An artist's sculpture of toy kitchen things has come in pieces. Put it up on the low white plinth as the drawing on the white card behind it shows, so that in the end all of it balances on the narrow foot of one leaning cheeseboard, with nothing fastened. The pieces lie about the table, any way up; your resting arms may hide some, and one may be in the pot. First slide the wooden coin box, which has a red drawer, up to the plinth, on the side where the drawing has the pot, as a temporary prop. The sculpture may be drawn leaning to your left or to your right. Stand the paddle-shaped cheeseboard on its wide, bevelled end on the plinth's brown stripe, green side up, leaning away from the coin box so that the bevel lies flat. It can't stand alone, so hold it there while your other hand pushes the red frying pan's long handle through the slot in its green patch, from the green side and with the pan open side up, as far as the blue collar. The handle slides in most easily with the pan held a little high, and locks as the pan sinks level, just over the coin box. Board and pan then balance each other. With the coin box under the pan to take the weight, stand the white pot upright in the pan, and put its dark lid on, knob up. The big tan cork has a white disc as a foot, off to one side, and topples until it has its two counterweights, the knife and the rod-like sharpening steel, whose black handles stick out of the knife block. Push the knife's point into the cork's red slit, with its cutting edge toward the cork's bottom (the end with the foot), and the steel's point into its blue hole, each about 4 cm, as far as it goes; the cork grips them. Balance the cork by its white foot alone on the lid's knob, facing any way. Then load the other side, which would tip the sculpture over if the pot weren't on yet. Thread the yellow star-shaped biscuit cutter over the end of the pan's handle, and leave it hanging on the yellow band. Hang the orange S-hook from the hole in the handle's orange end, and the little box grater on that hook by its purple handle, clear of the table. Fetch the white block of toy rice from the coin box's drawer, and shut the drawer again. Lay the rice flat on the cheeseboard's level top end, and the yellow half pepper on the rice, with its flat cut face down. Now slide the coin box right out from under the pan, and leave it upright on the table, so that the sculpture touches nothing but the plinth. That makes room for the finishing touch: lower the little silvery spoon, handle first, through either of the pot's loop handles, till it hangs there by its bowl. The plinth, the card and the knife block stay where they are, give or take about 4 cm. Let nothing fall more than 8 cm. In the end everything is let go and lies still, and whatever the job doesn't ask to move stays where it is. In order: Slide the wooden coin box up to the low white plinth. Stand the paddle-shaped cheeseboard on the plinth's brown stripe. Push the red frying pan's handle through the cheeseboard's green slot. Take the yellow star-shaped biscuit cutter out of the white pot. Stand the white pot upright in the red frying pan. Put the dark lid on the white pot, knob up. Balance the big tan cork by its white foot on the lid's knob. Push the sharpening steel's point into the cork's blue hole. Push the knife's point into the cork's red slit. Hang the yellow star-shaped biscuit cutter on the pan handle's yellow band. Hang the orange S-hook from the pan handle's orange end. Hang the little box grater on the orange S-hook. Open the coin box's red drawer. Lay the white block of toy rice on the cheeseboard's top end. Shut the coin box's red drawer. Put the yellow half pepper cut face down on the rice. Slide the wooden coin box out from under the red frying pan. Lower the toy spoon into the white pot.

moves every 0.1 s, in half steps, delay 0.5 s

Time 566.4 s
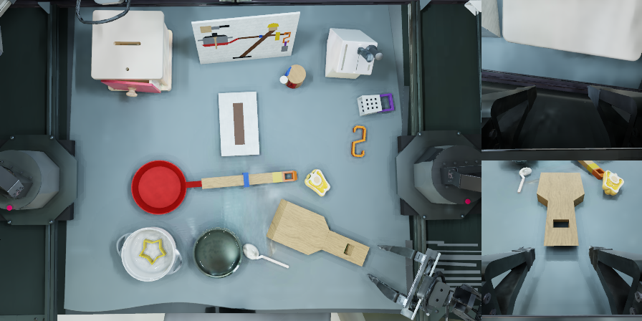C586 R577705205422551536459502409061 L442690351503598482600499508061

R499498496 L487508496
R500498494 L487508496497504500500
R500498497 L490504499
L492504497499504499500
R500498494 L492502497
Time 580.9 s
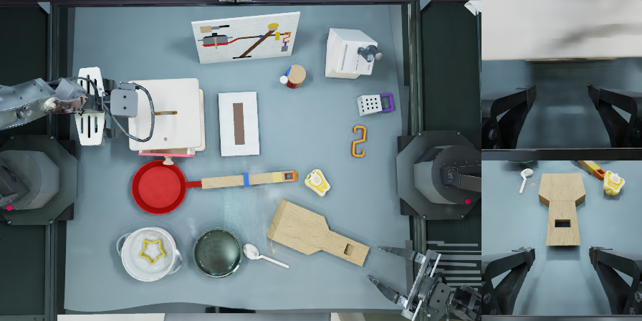C586 R577705204421550535460501409061 L435700288526596502499498600062

L499502504
L497504503
L499502504
L497504503
L497504503
L499502504
L503506503
L506508503
L516512504
L524514502499498501500
L533510502
L541504505
L542500506
L541498507
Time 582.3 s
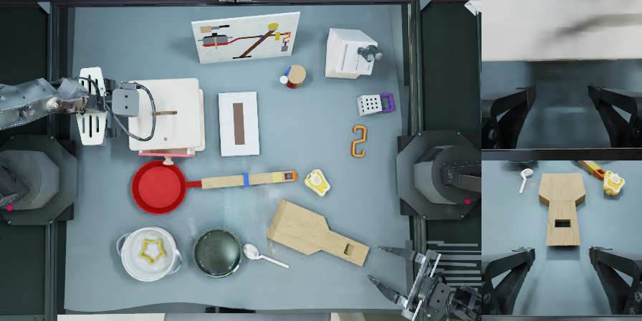C586 R577705204421550535460501409061 L436702288525597501497499600062

L535496507
L532494507
L530494507
L530494507
L532492507
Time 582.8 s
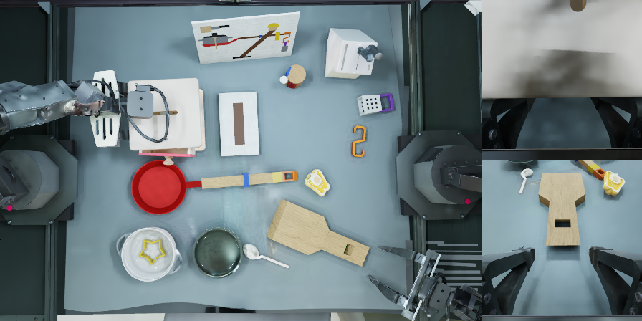C586 R577705204421550535460501409061 L442704287524597501497500600062

L528494506
L524494504
L523494506
L520494506
L517494506
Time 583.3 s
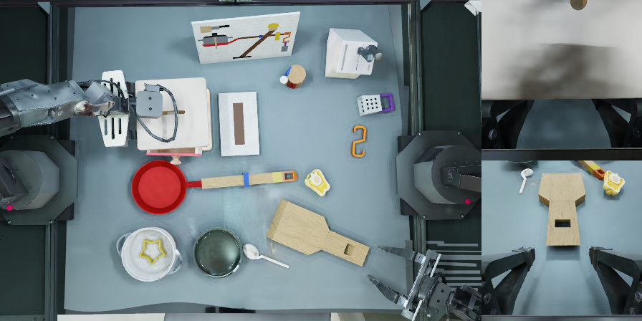C586 R577705204421550535460501409061 L445704287524597501496500600062

L514494506
L514494506
L516494504
L516494507
L514494506
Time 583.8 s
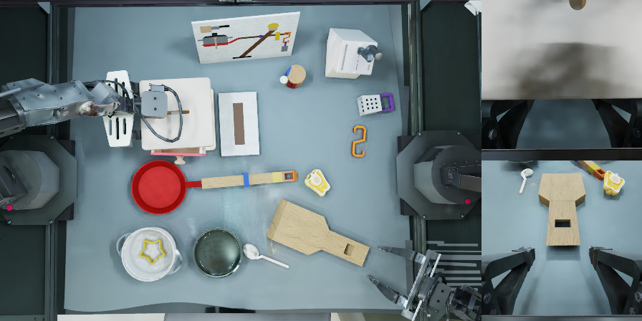C586 R577705204421550535460501409061 L446704287524597501496500600062

L514494506
L514492506
L514492506
L514492506
L514494506
L514492506
L511482506
L507474504
L500450506
L493432507
L489418508
L487412510501498496500
L494404508500498497488
L506400506500498497488
L531410495499498501493
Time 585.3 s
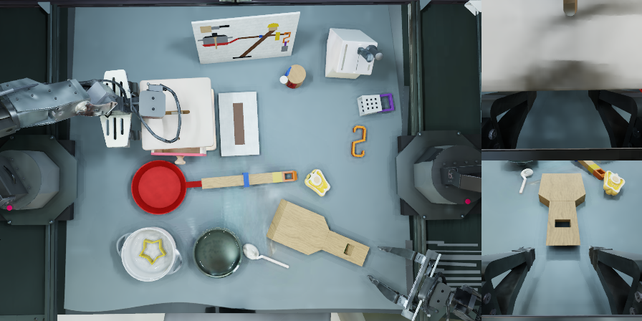C586 R577705204421550535460501409061 L446698286524597500498501600062

L552420482499498504500
L570450468499502507500
L575474462500502508500
L575486462500502508500
L572490460500500508500
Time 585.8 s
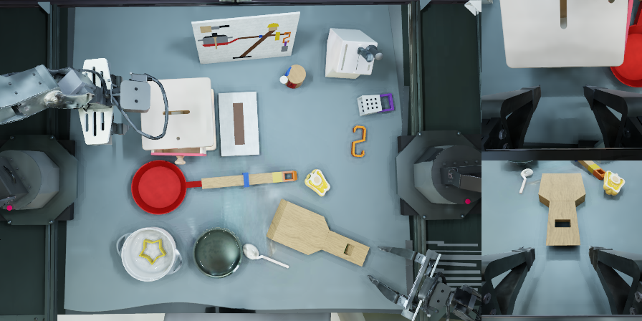C586 R577705204421550535460501409061 L445680286524597499495502600050

L568494455501500507500
L570496451501500507500
L548494469
L546496466503500503500
L550498459
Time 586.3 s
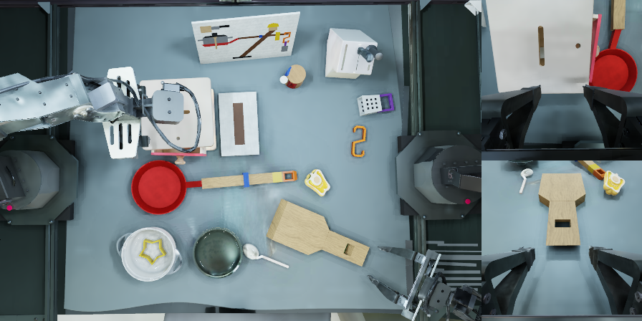C586 R577705204421550535460501409061 L460674275516599497495504600050

L560500444504500504500
L544496459
L540504461
L544512459504498501500
L546514452
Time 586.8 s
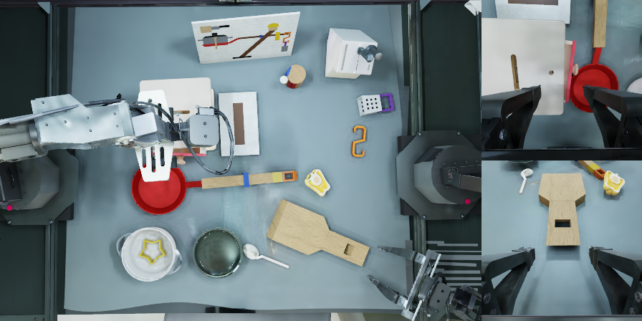C586 R577705204421550535460501409061 L469675266512599497493504600050

L539532459504502501500
L531550472
L527550482
L518550490
L509550494
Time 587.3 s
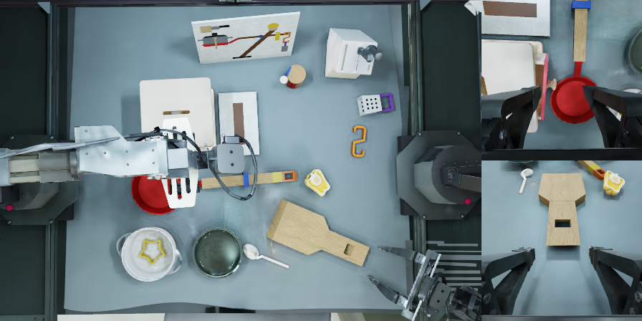C586 R577705204421550535460501409061 L477679255507600498492502600050

L506546497503498500500
L504536499
L501528499
L501520499
L503516500
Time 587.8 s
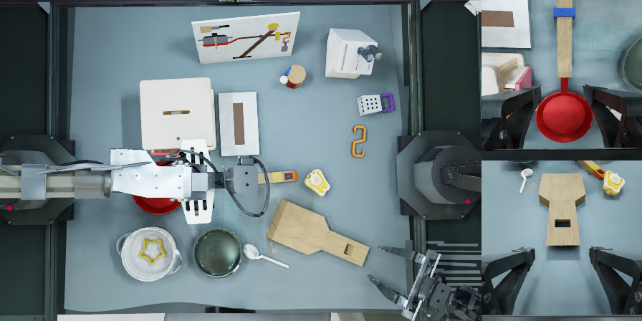C586 R577705204421550535460501409061 L482691250507600499493502600050

L503514500
L501514501
L501514501
L501516501
L501510501
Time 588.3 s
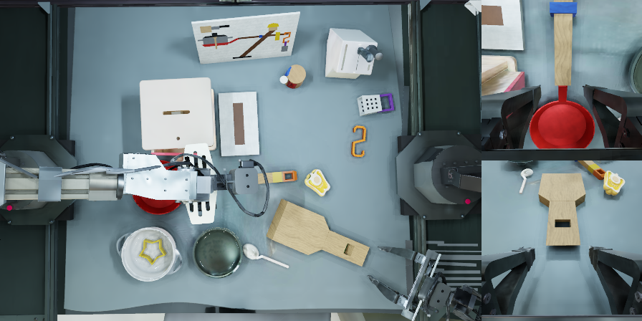C586 R577705204421550535460501409061 L482697249507600499492501600050

L501504501
hold
hold
L501496504
L503496503
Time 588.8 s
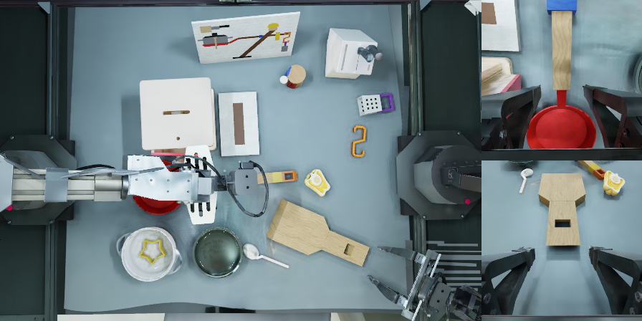C586 R577705204421550535460501409061 L482701249507600499492501600050

hold
L503498503
L503498503
L503498503
L501496501
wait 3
R494500506 L501504501
R490498510 L504512501
R481506515 L503526503
R474514520501500501500 L503536503501502501500
R469518522 L501536501
R466520522 L500532503
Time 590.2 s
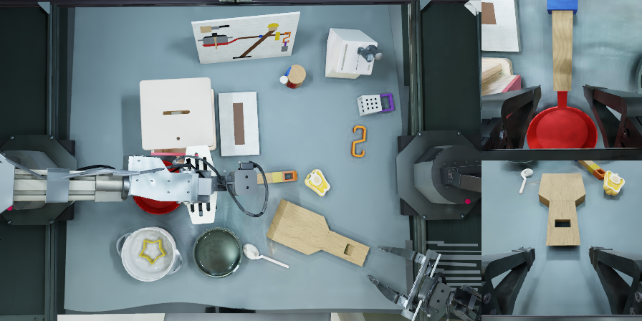C586 R577705204421550535460501408061 L482701249507600500492501600050

R467520521 L499520501
R470520521 L499512501
R479516518 L499506501
R483512514 L497506500
R484510513 L497504500
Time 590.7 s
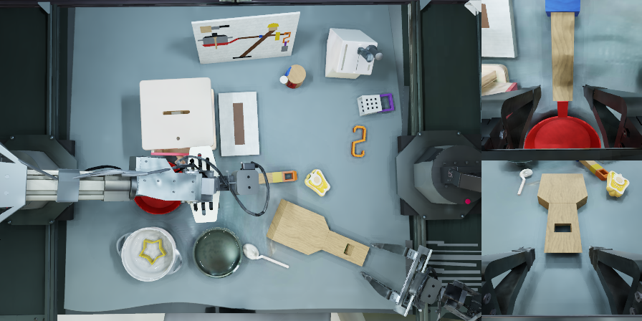C586 R572708207420550535460500408061 L483707249508600500493500600050

R483510514 L496504501
R486510514 L496504499
R489510514 L496502499
R491510514 L497502500
R496508510501502499500
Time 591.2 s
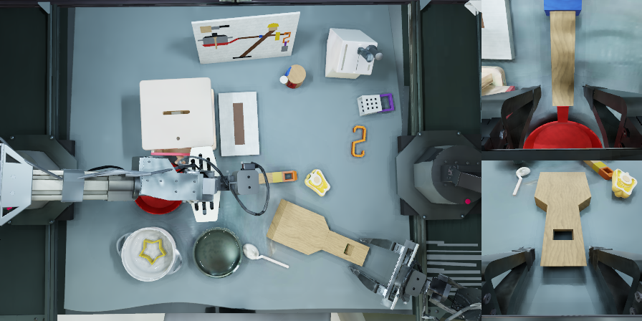C586 R567711208420550534461500408061 L483708249508600500493500600050

R499508507500500497500
R499508507
R500508508
R500508508
R500508508
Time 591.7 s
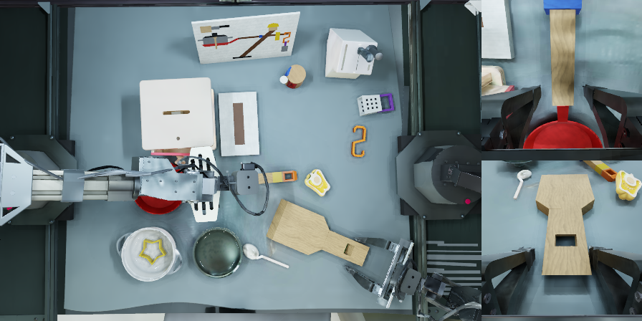C586 R566711209419549534461499408061 L483708249507600500493500600050

R500508508
R500508508
R500508508
R500508508
R500508508
R500508508
R500508508
R500508508
R500508508
R500508508
R500508508
R500508508
R500508508
R501508507
R500508508
R500508508
R500508508
R500508508
R500508508
R501508507
R500508508
R500508508
R500508508
R500508508500502497460 L500500500500498500460
R500508508500502497460 L500500500500498500460
R501506510503502497460 L500500500500500500464
R501506513503502497460 L500500500499500499478
R501506510501504496460 L500500500499498499478
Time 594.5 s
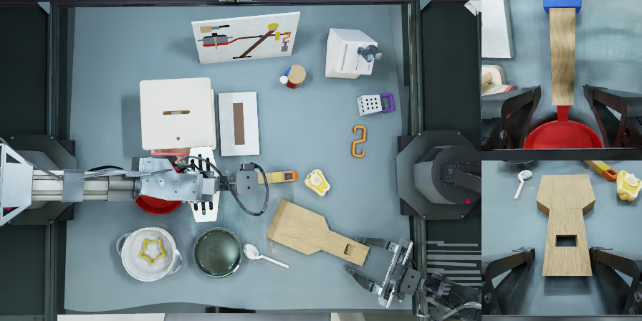C586 R565711208419549533462498408055 L483708249507600500493500600043

R503508511 L501500501501498499478
R501506510
R501506513
R501508513
R501508510
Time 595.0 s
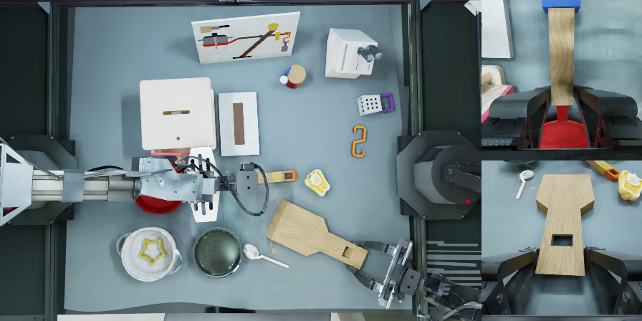C586 R565711208419549532462498408049 L483708249507600500493500600023

R501508513
R501508513
R501506513
R501508513
R501508510
R501508513
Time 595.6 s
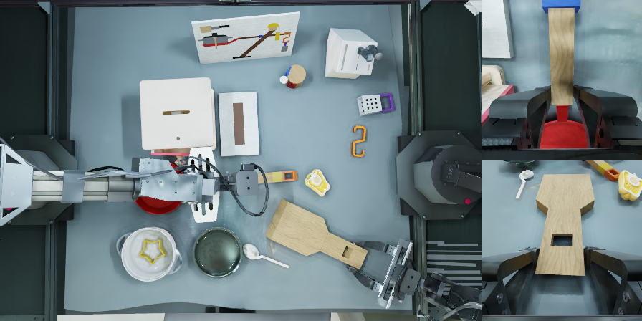C586 R565711208419549532462498408049 L483708249507600501493500600023

R501506513
R503508511
R501508510
R501508513
R501500513 L500492500
R501492513 L499482499
R500472511 L499460499
R497454508500502500490 L500436494
R476438504500494503490 L500410489497498497490
R456434501501486504490 L500390483493498496490
R426430497504474510490 L490374476492496497490
R407428494506466511490 L478366474490494499490
R402426495508462514490 L465364470487494498490
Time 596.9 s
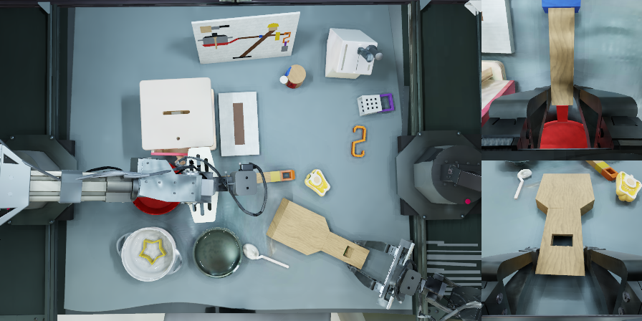C586 R566708208420551533461500408049 L481705249505600501492499600023

R405422501511462517490 L458364469487496498490
R415420505515464521490 L454368470486498500490
R424420508518464521490 L449372474487498501490
R436422512521466521490 L458398500484500501490
R443422517524468524490 L469420525483500500490
